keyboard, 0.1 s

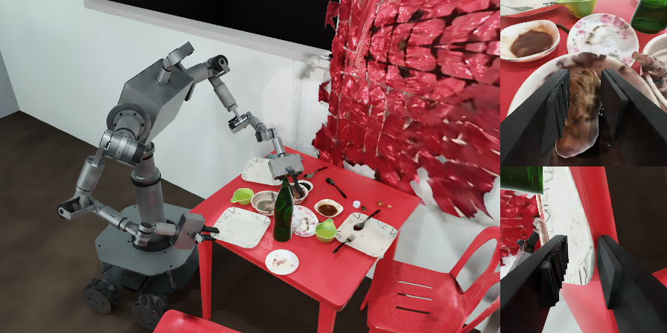R -148 1230 1314, 79 48 39, -42 88 -23, 27. L 199 1206 1567, 30 58 -76, -93 0 -36, 28. Camera 1259, 0 56 83, 100 0 0

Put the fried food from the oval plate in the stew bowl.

R> x7 L> z19
